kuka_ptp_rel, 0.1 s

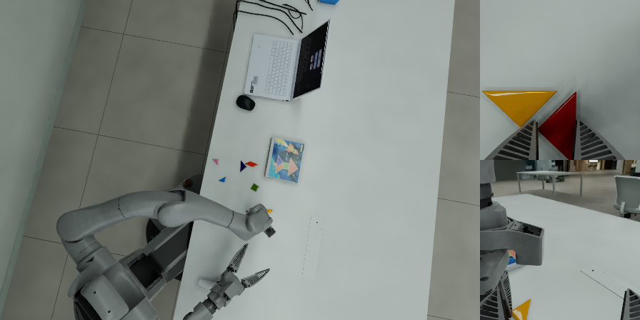R joints -143 3 8 -168 5 -25 6, 361 -251 190, 94 1 -35, 1 -100 -1, 119. L joints -27 -21 125 -52 -71 55 -43, 468 -128 23, 0 0 -100, -100 0 0, 38. Camera 456 -37 1477, 9 10 -99, 76 -65 0

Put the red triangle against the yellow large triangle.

R: GRIP(118.9)
L: PTP_REL {A1 0.23, A2 0.02, A3 0.11, A4 0.06, A5 0.00, A6 -0.08, A7 0.14}
L: GRIP(33.9)
